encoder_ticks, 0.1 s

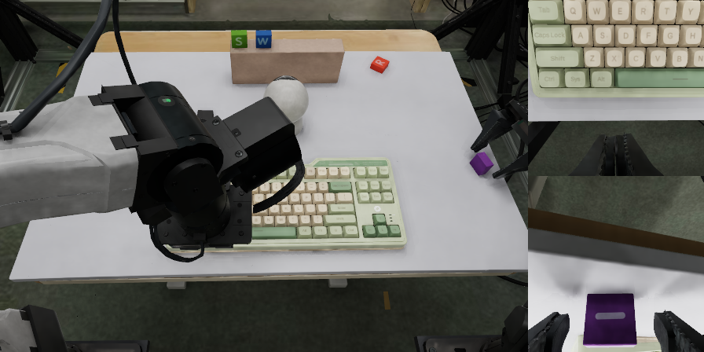R joints -26 126 91 -78 -23 44, 319 -370 27, -14 51 -85, -97 -26 0, 51. L joints -58 80 58 -62 -10 -58, 156 93 100, 20 0 -98, 0 -100 0, 0. Camera -47 36 550, 54 -2 -84, -2 -100 1
1752,3481,3083,1166,1782,2550,51,1383,2959,2710,1346,1936,1389,0

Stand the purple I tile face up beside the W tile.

1752,3481,3083,1166,1782,2550,48,1383,2959,2710,1346,1936,1389,0
